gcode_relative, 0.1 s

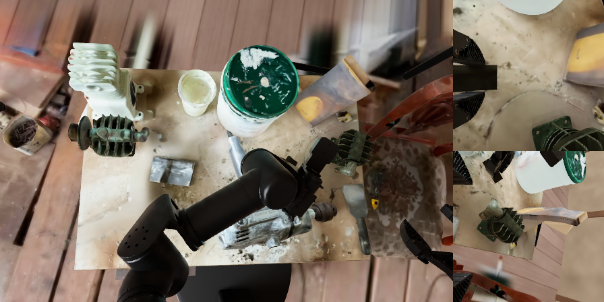R 258 -322 234, 77 25 -59, 29 -96 -3, 105. L 379 -83 44, 34 -22 -91, -55 -83 0, 36. Camera 288 199 859, 17 -12 -98, -1 -99 12

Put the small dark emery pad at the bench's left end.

T2 G91 G1 X-1.7 Y6.6 Z7.1 A0.0 B0.1 C-0.4 S0.0
